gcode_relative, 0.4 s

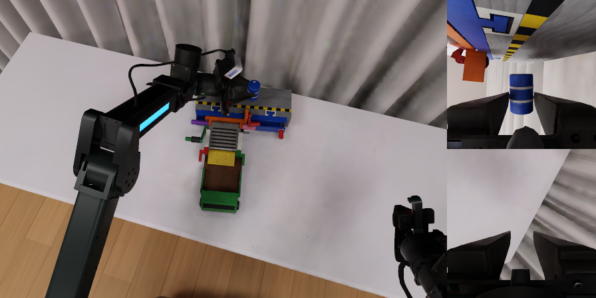R 314 -300 201, 71 -3 -70, 66 37 65, 28. L 599 24 111, 28 -92 -28, 95 31 -6, 32. Camera 149 6 763, 38 7 -92, 20 -98 0

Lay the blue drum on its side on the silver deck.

T1 G91 G1 X0.0 Y0.0 Z0.0 A0.0 B0.0 C0.0 S29.2
T2 G91 G1 X-16.0 Y7.5 Z44.2 A1.6 B24.8 C11.7 S0.0
